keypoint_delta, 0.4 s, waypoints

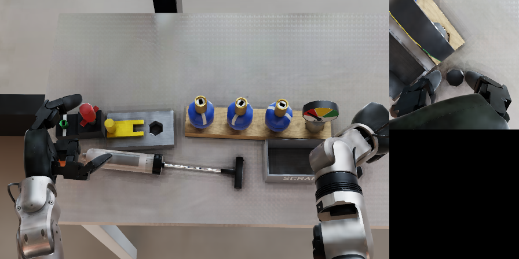R 257 844 339, -20 97 17, 68 1 74, 39, tips -13 59 129, -14 106 127, -47 42 59. L -187 709 308, 87 2 49, -49 0 87, 96, tips 17 29 123, 16 142 132, 45 42 56. Camera 865, -3 92 39, 100 3 0

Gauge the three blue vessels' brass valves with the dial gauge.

R501418505492498492488497508t500500500i500499500 L500500500
